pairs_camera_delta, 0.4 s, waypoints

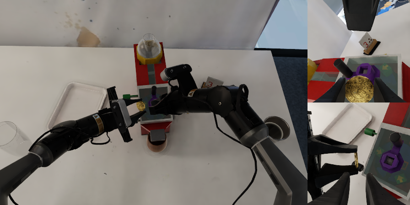R 13 1 662, -62 4 78, 75 -25 61, 18. L -44 13 714, 76 -31 57, 29 95 13, 33. Camera 854, 1 -50 -86

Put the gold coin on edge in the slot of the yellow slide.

R: position x=-5 y=-3 z=-7 rotation rx=+1.0 ry=-1.4 rz=-0.4 grip=+1 | L: position x=+12 y=-11 z=-27 rotation rx=+3.4 ry=+5.0 rz=+4.0 grip=-5
